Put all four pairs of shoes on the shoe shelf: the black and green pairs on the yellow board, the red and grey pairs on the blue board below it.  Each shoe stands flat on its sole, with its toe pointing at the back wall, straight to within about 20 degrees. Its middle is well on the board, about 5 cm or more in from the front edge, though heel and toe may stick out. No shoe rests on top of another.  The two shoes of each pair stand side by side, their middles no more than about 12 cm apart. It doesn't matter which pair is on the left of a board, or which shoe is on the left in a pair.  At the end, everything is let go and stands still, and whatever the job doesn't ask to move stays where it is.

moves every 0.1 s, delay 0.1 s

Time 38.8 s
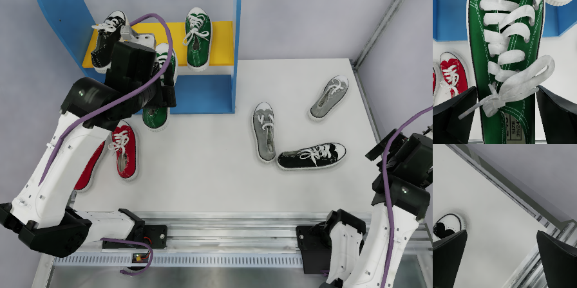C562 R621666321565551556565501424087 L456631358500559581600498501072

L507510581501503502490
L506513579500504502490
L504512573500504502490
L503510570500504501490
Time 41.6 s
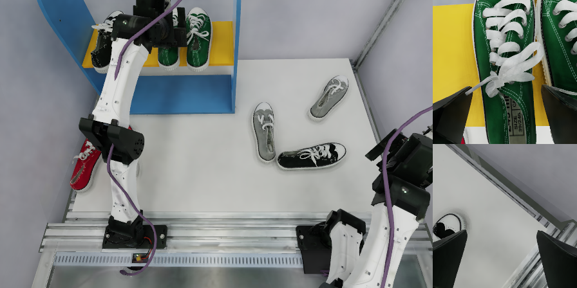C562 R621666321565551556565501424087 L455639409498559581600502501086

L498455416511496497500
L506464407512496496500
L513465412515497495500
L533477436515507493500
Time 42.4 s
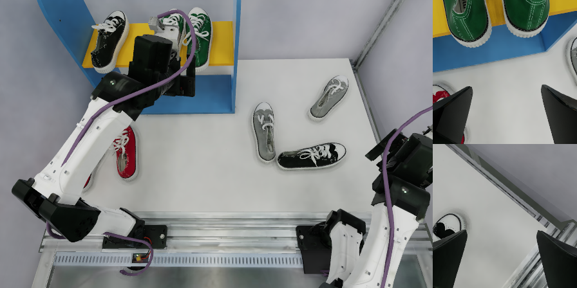C562 R621666321565551556565501424087 L472640368517554582598500479086

L588514481510531492500
L588511480511532491500
L588513480510532491500
L589520480508533492500
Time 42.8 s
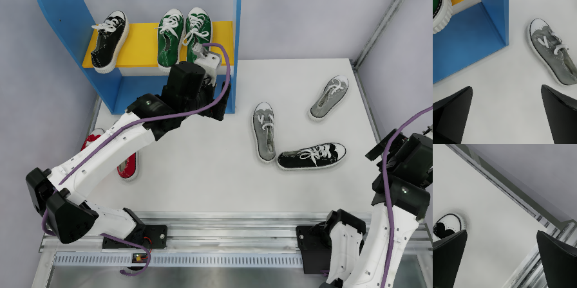C562 R621666321565551556565501424087 L496650361544550575587499450086

L591525478507533493500
L590526477507534493500
L589525474507534493500
L588524473506534493500
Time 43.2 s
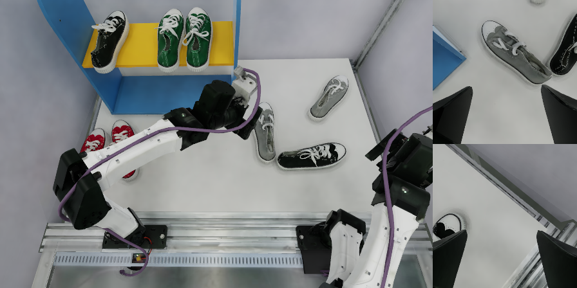C562 R621666321565551556565501424087 L521664355566549557566498425086

L587525472506534494500
L587524471505534494500
L588518472505534492500
L581509475505531491500
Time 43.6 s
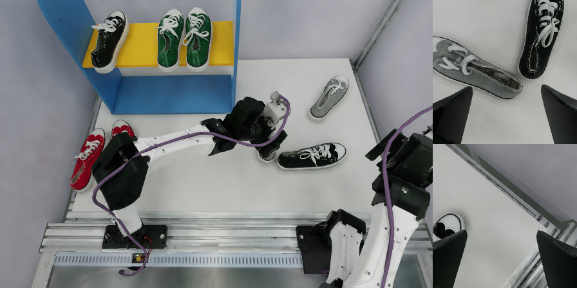C562 R621666321565551556565501424087 L544682348579552533540498408086

L573505478505528491500
L557498483504520492500
L545493488504514493500
L530486491503509493500
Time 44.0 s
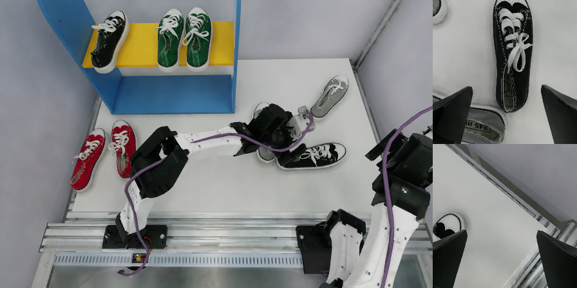C562 R621666321565551556565501424087 L559690345584551517522497402086

L520481493503506493500
L514480494503504494500
L513480495502503494500
L512480495502503494500
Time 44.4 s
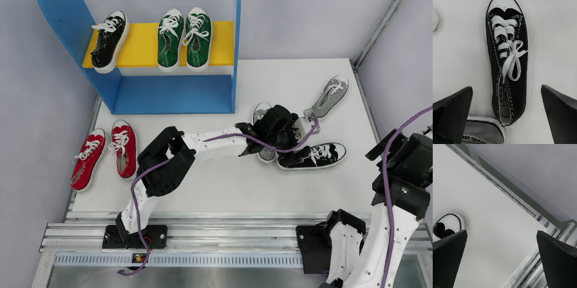C562 R621666321565551556565501424087 L562691344586550514517498402086

L513480495502503494500
L512482495502502495500
L509487496502502496500
L504493498
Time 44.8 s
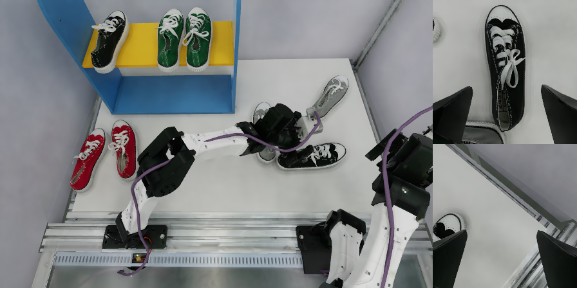C562 R621666321565551556565501424087 L565687343588546513515499401086

hold
L498500502
L498500502
L498501502
L498501502
L498501501
hold
L504515502498497509500
L509530503496495517500
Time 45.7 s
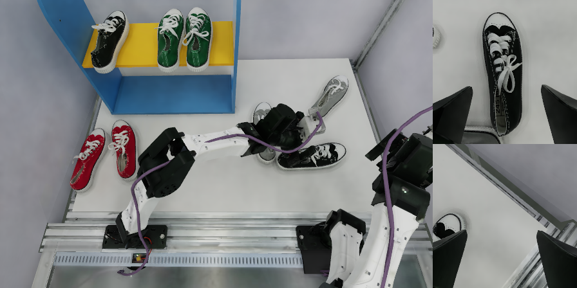C562 R621666321565551556565501424087 L566686342589545512514499401086

L516544507495493523500
L515562504494492528500
L512568500496494521500
L509564500498496511500
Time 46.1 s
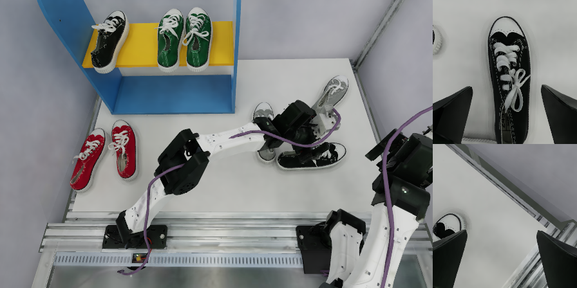C562 R621666321565551556565501424087 L576693346582556515518500402086

L497558498498497508500
L493549499498498506500
L493536499499498505500
L493527500499498504500
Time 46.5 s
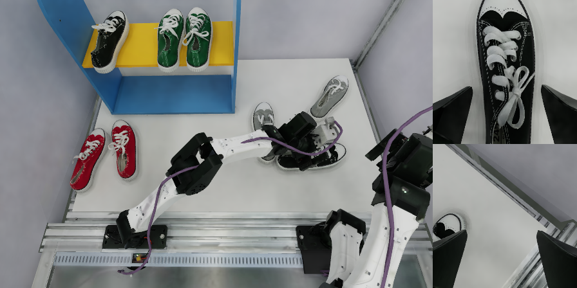C562 R621666321565551556565501424087 L576705345578560515519499402086

L494520500499498504500
L495517501500498503500
L495517500499498503500
L495517500499498504500
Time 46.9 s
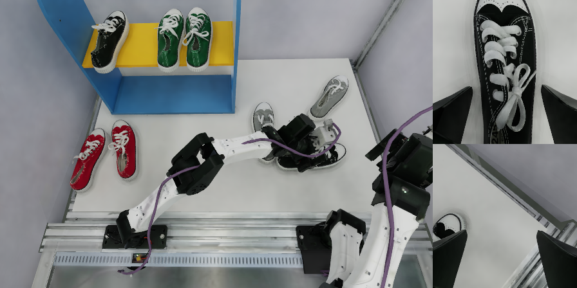C562 R621666321565551556565501424087 L576706345578560515519500402086

L495516500499498504500
L496513500499498503500
L497508499
L498503499
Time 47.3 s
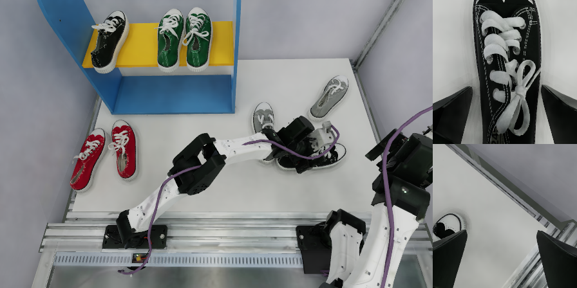C562 R621666321565551556565501424087 L574711346576563516520500402086

hold
hold
hold
hold
L500499499
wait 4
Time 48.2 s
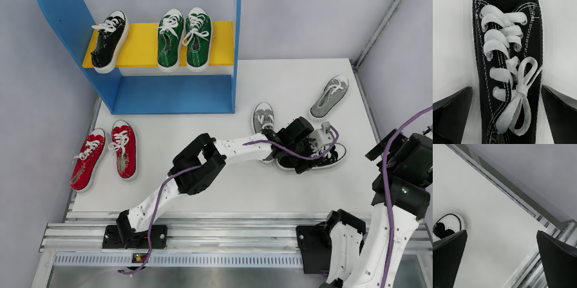C562 R621666321565551556565501424087 L574711346576563516521500402086

hold
L500499499500501500460
L501498499500501500460
L500498500500500500460
L500498501501500500460
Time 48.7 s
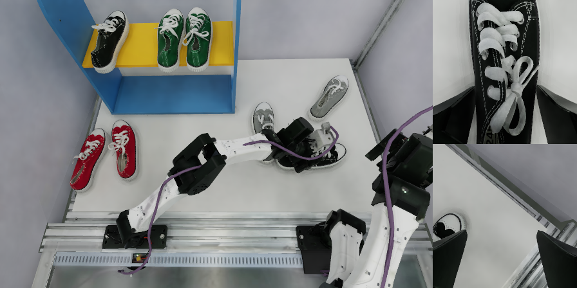C562 R621666321565551556565501424087 L574711345576563515520499402074

L500498501501500500460
L500498501501500500460
L497485500500499502490
L494473499499499504490
L482453503500493501490
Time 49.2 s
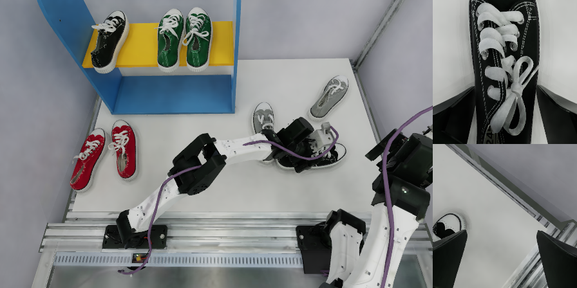C562 R621666321565551556565501424087 L574711345576564515521499402074

L472434507502488498490
L451423509504482495490
L438413512505477491490
L431409513507475489490
